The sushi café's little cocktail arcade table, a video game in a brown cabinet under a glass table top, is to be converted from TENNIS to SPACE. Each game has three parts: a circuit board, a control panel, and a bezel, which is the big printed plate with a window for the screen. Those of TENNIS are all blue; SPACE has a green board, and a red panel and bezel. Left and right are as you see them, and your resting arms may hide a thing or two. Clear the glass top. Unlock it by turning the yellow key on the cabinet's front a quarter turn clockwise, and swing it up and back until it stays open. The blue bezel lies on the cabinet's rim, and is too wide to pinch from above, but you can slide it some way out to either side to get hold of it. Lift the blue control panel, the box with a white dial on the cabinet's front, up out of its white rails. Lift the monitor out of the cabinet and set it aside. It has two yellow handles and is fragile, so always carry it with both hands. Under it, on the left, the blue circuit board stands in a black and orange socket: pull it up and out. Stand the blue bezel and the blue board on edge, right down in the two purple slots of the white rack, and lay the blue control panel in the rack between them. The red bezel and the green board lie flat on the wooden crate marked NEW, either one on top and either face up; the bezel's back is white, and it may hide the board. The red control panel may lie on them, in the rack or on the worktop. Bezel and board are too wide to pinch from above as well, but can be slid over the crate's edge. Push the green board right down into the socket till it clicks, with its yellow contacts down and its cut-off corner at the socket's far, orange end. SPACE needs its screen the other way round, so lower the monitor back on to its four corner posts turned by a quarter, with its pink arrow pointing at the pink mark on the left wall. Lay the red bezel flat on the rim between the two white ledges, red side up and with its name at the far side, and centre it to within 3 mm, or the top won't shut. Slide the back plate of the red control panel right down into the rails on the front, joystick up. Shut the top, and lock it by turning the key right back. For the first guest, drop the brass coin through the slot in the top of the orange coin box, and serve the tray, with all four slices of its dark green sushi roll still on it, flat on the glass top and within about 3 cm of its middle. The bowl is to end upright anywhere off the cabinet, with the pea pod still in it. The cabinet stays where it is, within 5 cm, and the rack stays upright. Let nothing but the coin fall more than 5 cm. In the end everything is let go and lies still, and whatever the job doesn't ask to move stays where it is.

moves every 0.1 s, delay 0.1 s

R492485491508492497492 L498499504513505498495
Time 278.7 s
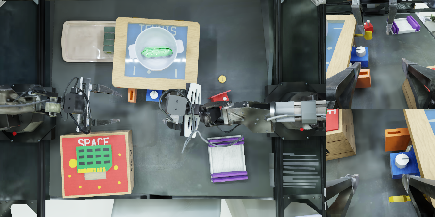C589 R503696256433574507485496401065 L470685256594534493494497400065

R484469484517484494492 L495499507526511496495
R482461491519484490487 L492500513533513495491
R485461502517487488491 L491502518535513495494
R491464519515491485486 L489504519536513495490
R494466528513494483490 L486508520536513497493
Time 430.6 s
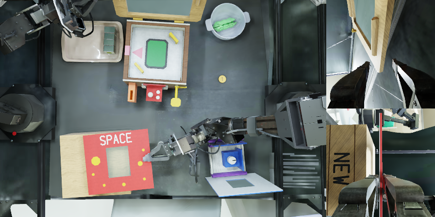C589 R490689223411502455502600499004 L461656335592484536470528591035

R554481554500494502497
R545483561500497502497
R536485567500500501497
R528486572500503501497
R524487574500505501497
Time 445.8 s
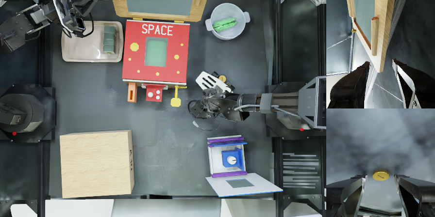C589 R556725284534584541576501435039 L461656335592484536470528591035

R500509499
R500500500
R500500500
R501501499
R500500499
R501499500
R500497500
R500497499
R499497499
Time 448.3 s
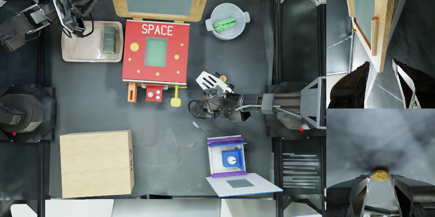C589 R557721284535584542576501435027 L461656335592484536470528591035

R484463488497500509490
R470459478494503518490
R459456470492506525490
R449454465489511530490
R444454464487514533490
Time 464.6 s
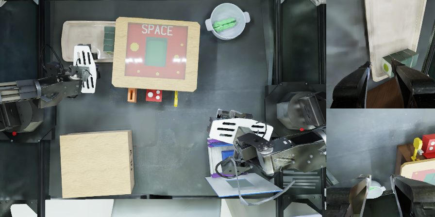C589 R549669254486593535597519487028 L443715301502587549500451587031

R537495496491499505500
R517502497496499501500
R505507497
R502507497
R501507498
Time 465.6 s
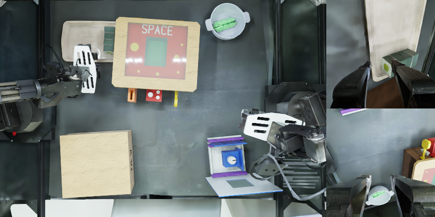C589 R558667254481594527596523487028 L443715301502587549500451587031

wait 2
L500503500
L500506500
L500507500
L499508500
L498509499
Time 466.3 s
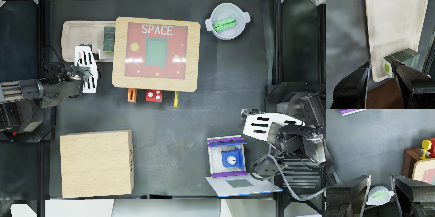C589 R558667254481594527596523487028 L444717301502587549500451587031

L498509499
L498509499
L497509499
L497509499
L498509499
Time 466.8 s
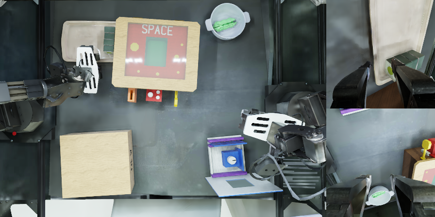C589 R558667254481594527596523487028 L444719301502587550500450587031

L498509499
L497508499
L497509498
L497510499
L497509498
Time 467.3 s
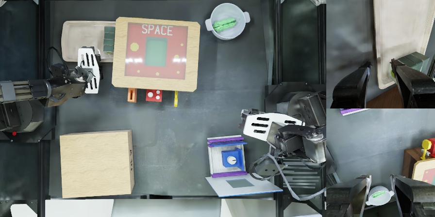C589 R558667254481594527596523487028 L444723301502587550500450587031

L498508499
L497509499
L497510499
L500500500500500500500
L500500500
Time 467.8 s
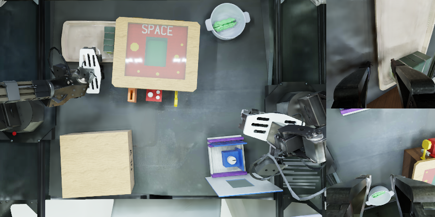C589 R558667254481594527596523487028 L445724302503586551501449586029

L498501500
L498502500
L499502502500499500494
L499503504500499500494
L499502505500499500489
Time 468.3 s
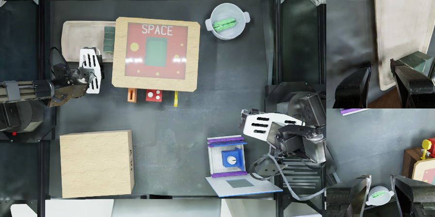C589 R558667254481594527596523487028 L445724302503586551502449586024

L499502507500499499492
L499504506
L499506505
L498508503
L497508503499498500495
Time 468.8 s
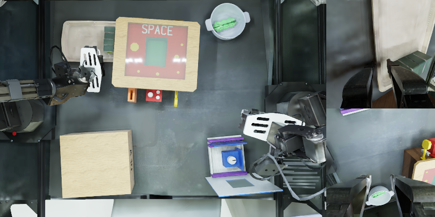C589 R558667254481594527596523487028 L446725303505585552502448585015

L496508502498498501495
L495507502498498501495
L495507502
L494507503499498501492
L494507503499498501495
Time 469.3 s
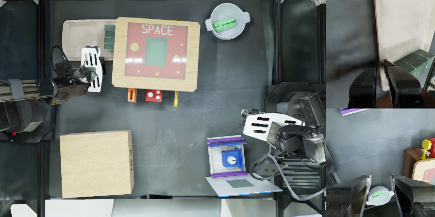C589 R558667254481594527596523487028 L447725303505585552502448585004

L494506503498497501500
L493507502498497501500
L493506502498497501500
L494506502498497501497
L493506502498497501497
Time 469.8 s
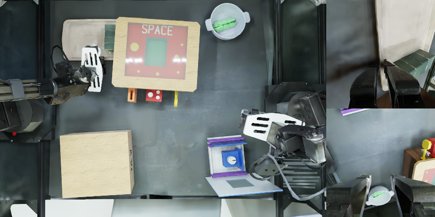C589 R558667254481594527596523487028 L447725304505585552502448585004

L492507502498498502497
L494506502
L493506502499497501497
L493506502
L493506502499498501497
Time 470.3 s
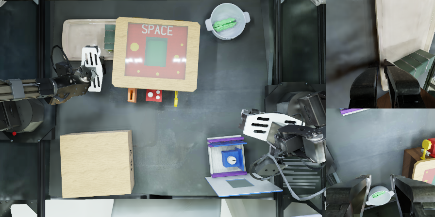C589 R558667254481594527596523487028 L447725304505585552501448585004

L493507502498498502497
L493506501498498502497
L493506501498497501497
L493506501498498501497
L493506502
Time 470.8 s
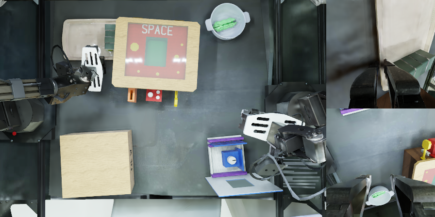C589 R558667254481594527596523487028 L447725304505585552502448585004

L492500499498498501514
L492493496499498501508
L492488493499497501516
L494484492499498500510
L493474493501496498514
L490467493502494497509
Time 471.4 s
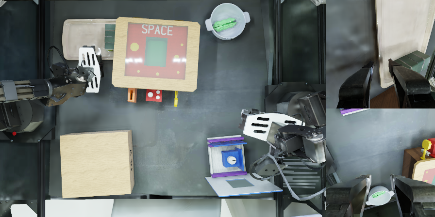C589 R558667254481594527596523487028 L445721302503586551499449586023

L489481497499497501500
L490499500495501505500
L493505503495501504500
L497502504497499501500
L500499503
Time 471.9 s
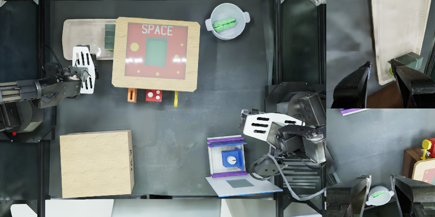C589 R558667254481594527596523487028 L441717301500588548501452588030

L501499502
L501499503
L501499503
L501499503
hold
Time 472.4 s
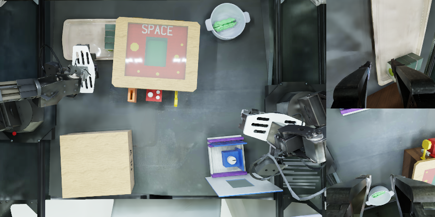C589 R558667254481594527596523487028 L442717301500588548500452588030

hold
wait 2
L502502501
L504504502501499500500
L503505502
L503505503
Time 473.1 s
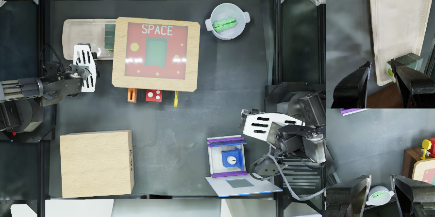C589 R558667254481594527596523487028 L442717302500588548499452588030

L504506503
L503505502501499499500
L502505502
L502506501
L501506501
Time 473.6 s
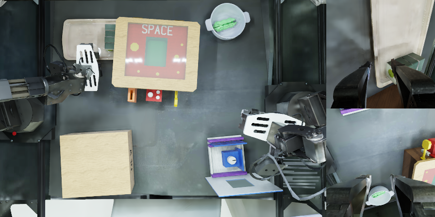C589 R558667254481594527596523487028 L444720303500587549499451587030

L501506500
L500507500
L500506500
L499507500
L498508500
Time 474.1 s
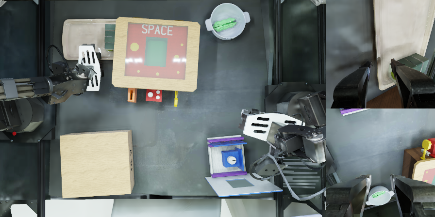C589 R558667254481594527596523487028 L445723303500587549499451587030

L498508499
L497508499
L496509499
L496509498
L500500500500500500500
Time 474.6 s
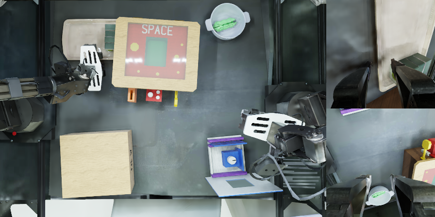C589 R558667254481594527596523487028 L446724304501586550498450586030

L500500500
hold
hold
L499502501500500500493
L498502503500500500493
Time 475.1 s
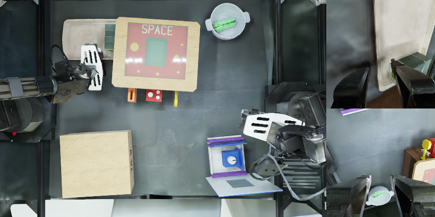C589 R558667254481594527596523487028 L446724304502586550498450586027

L498502505500499500489
L498502506500499500492
L499505504
L500506502
L499507501
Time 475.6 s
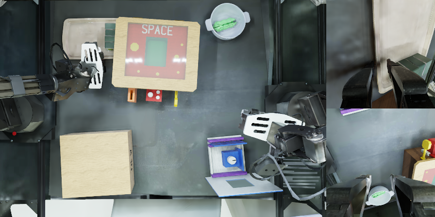C589 R558667254481594527596523487028 L446725306502586551498449586015

L498506500499500500495
L497506499499500501495
L496506499499499501495
L495505500
L495506500499499501492
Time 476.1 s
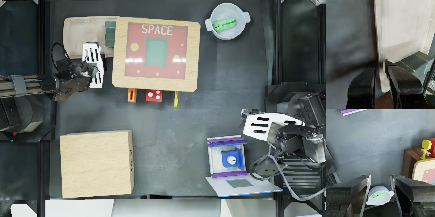C589 R558667254481594527596523487028 L447725307503586551499449586007

L495506501499499501494
L495505500
L494505500
L495505500
L495505500
L495505500
L495505500
L495505500
L495505500
L494498500
L494492500
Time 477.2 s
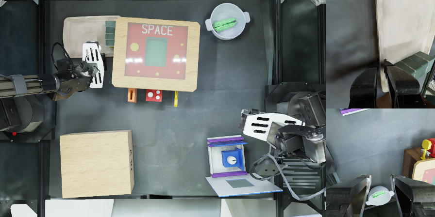C589 R558667254481594527596523487028 L447726307503586551499449586004

L492487500
L492482501
L491480501
L489481501
L487481500
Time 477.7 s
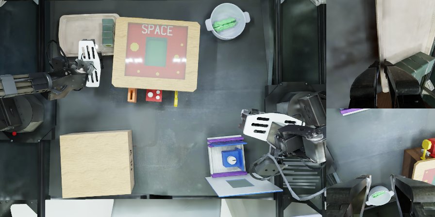C589 R558667254481594527596523487028 L445720307502587550499450587004

L485482500
L489488500
L492494499
L495498499
L495499499
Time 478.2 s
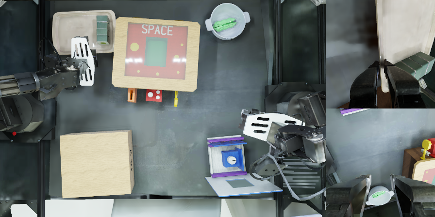C589 R558667254481594527596523487028 L442715307502587550498450587004

L496499499
L496500499
L497500500
hold
hold
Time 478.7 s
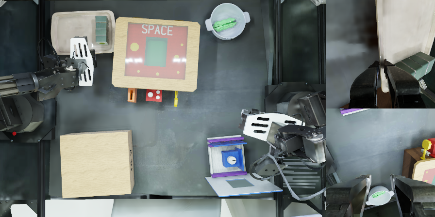C589 R558667254481594527596523487028 L441715307502587550498450587004

hold
hold
L496488501501488499497
L492476500501477498497
L493465498500471498497
L497459496500471498497
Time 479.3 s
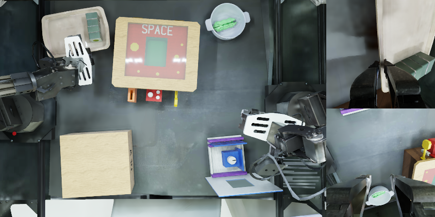C589 R558667254481594527596523487028 L437711308492586550483450585004

L502452492500473498497
L507447489500476498497
L520448486500486498497
L531451485500494498497
L545462483500504498497
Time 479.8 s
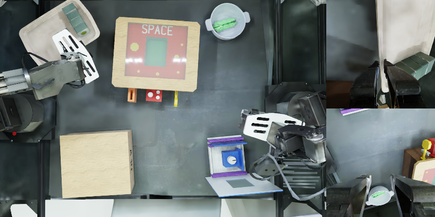C589 R558667254481594527596523487028 L439688304476586545454450573004

L554474482500512499497
L559484481500516500497
L561488481500517499497
L561491481500517499497
L561491481501518499497
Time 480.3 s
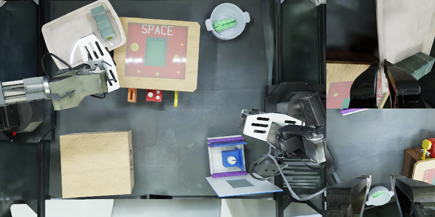C589 R558667254481594527596523487028 L462681297486586548469450581004

L561493479501518499497
L561493478501518499497
L561494476501518498497
L560495475501519498497
L555498476501518498497
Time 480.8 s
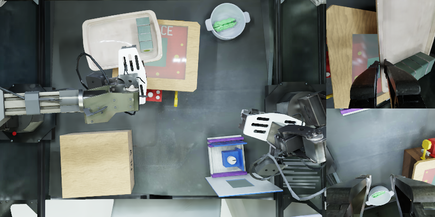C589 R558667254481594527596523487028 L486681288498586551492449586004

L551500477501516498497
L539507482500512498497
L528513487500509497497
L517508491500505498497
L510500494500503498497
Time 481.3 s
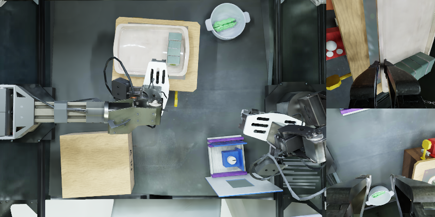C589 R558667254481594527596523487028 L500685283506586550506449586004

L507496495
L506494496
L506494496
L506494495
L506495496
L503497498
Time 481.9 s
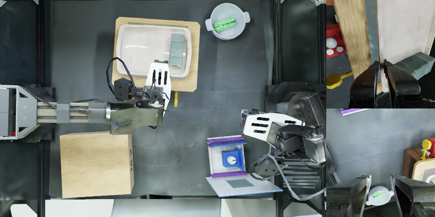C589 R558667254481594527596523487028 L501686282507586550506449586004

L502498499
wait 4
L500503500
L500506500
L500507500
L498510501
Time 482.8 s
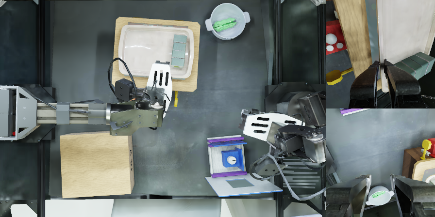C589 R558667254481594527596523487028 L503685282510586550507449586004

L497513500
L496514500
L496513500
L496513500
L497514500
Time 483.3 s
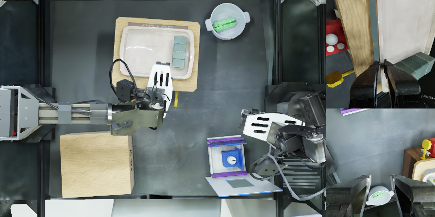C589 R558667254481594527596523487028 L503688281510586550506449586004

L496514500
L496514501
L496514501
L500500500500500500497
L500500500
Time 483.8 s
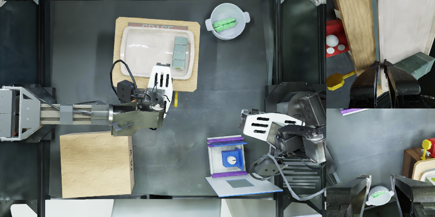C589 R558667254481594527596523487028 L503689281511585551507448585004

hold
hold
L500500500500500500514
L499500501500500500506
L500497499500500500512
L499497498499500500507
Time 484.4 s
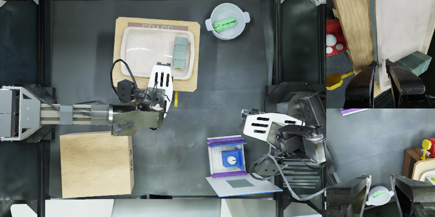C589 R558667254481594527596523487028 L503689282511585552507447585012

L498491495499500500509
L497486492499500500505
L493478486
L490472483
L481469480500500499509
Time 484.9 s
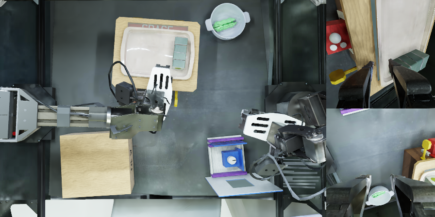C589 R558667254481594527596523487028 L501684278510585551507448585022

L473470478500500499509
L463474477500499500514
L456477478499499500510
L468487486500499501506
L482495495
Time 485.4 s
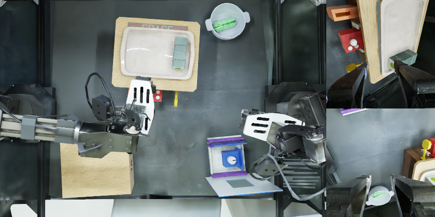C589 R558667254481594527596523487028 L489671269512585551507448585039

L492503500
L494504501
L495503501
L495503500
L497502501
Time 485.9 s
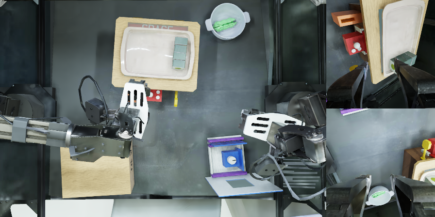C589 R558667254481594527596523487028 L488672268511585551507448585040

L498501501
hold
hold
hold
hold
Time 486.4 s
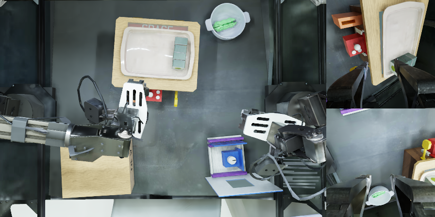C589 R558667254481594527596523487028 L487672269510585551507448585040

hold
hold
hold
hold
hold
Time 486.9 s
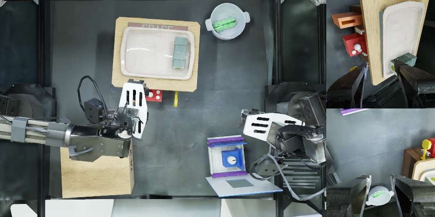C589 R558667254481594527596523487028 L487672268510585551507448585040

hold
hold
hold
hold
hold
